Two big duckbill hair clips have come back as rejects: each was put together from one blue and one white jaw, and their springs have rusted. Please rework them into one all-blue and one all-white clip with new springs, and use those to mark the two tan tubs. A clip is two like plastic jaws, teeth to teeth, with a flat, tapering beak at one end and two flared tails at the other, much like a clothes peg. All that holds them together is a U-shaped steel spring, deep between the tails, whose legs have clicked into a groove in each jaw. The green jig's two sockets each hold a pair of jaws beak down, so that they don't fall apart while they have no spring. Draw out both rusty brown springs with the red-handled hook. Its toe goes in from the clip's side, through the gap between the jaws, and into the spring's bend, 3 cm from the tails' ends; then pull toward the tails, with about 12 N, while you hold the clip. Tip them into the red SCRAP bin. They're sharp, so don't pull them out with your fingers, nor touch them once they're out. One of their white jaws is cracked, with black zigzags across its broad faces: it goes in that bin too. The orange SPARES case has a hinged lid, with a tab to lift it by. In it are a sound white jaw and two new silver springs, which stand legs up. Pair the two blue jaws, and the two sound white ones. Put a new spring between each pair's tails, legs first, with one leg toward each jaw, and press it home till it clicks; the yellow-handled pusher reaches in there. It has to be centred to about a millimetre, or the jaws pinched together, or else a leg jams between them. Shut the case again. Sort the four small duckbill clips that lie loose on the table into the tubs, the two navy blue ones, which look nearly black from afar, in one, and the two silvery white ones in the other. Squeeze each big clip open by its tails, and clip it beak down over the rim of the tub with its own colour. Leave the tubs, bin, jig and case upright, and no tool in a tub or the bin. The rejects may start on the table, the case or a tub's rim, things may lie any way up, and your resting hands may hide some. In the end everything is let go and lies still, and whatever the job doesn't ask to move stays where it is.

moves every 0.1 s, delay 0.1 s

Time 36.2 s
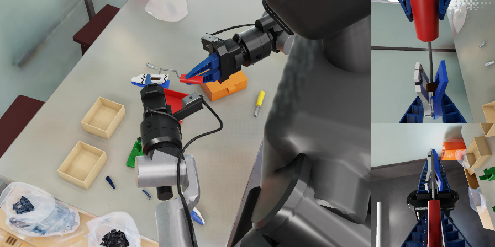C556 R502675397414508450512599494016e589612452 L478678403484509598511599493019e505666270

R500500494
R499499494
R499500493
R499500493
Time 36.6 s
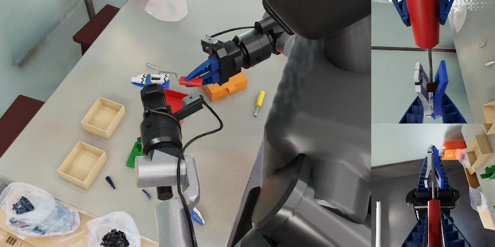C556 R502675395414508450513599494016e589613451 L478678403484509598511599493019e505666270

R500500493
R500499494
R500500494
R500500496
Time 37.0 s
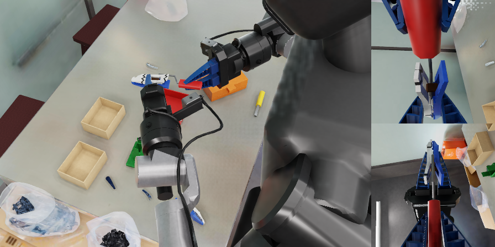C556 R502675392414508450513599494016e589613451 L478678403484509598511599493019e505666270

R500500498
hold
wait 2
R504500499
R508499498
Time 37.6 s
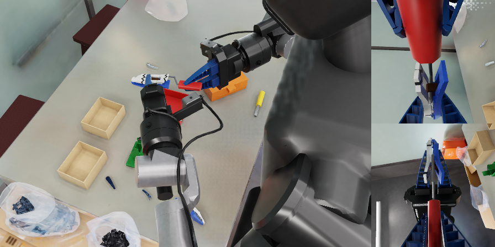C556 R502675392414508450513599493016e589614451 L478678403484509598511599493019e505666270

R510499498
R512500497 L498502499
R513500496 L496502499
R514500495 L493503498
